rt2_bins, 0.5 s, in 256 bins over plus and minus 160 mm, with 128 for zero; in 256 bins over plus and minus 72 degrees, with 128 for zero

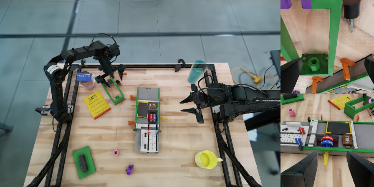R 7 -196 196, -1 85 -53, 100 1 0, 36. L 205 166 82, -42 -27 -87, 55 -83 -1, 80. Camera -262 10 937, 42 0 -91, 0 -100 -1

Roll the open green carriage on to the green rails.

0 128 128 128 128 128 128 143 125 127 123 128 128 128 131
